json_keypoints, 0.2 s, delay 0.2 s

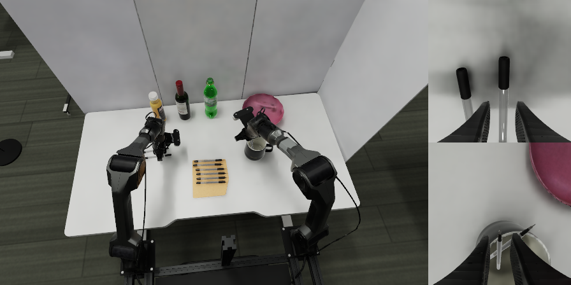R 416 -158 135, 39 2 -92, 33 -94 12, 17. L 413 230 31, -2 11 -99, -100 -6 2, 21. Camera -133 16 1063, 49 -2 -87, -8 -100 -2
{"right": {"points": [369.9, -159.9, 245.9, 410.3, -140.3, 133.1, 422.5, -175.0, 137.5]}, "left": {"points": [415.4, 217.3, 150.4, 392.0, 228.8, 31.5, 433.1, 231.5, 30.8]}}

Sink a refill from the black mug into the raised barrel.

{"right": {"points": [369.9, -159.8, 245.9, 410.2, -140.2, 133.0, 422.5, -175.2, 137.5]}, "left": {"points": [416.5, 219.1, 149.7, 393.4, 229.2, 30.5, 434.9, 232.1, 30.0]}}
